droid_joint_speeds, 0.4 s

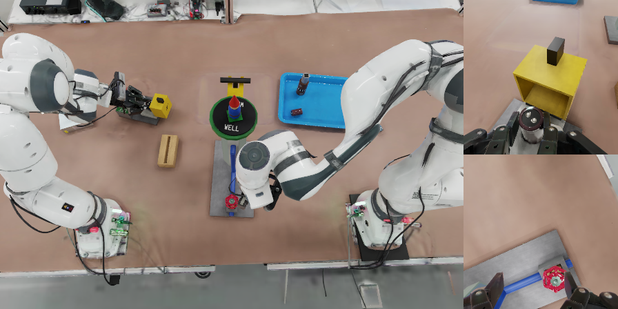R joints -6 31 93 -134 -40 124 -128, 37 -38 173, 1 0 -100, -89 45 -1, 72. L joints -26 20 25 -138 -86 122 152, 468 372 60, 13 -76 -64, -99 -16 0, 29. Camera -194 11 1120, 37 1 -93, -3 -100 -2

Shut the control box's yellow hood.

[0.00, -0.01, 0.00, 0.00, 0.01, 0.01, -0.01, 0.14, 0.00, -0.01, 0.00, -0.01, -0.02, 0.01, 0.00, 0.49]
